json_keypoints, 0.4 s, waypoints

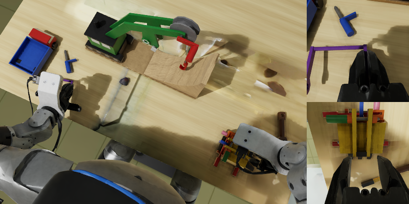R 218 -234 98, 1 16 -99, 100 -5 1, 38. L 178 299 34, 77 19 -61, 24 -97 0, 4. Camera 107 -5 712, 19 9 -98, 43 -90 0
{"right": {"points": [216.5, -253.7, 216.4, 189.4, -232.5, 97.9, 247.1, -235.5, 98.2]}, "left": {"points": [85.7, 275.9, 107.3, 180.7, 287.3, 33.9, 174.8, 310.8, 34.0]}}

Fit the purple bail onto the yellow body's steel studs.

{"right": {"points": [219.0, -215.2, 224.0, 200.3, -159.8, 115.2, 257.4, -152.5, 124.7]}, "left": {"points": [99.8, 239.4, 156.7, 193.6, 198.3, 93.5, 194.6, 216.9, 86.0]}}
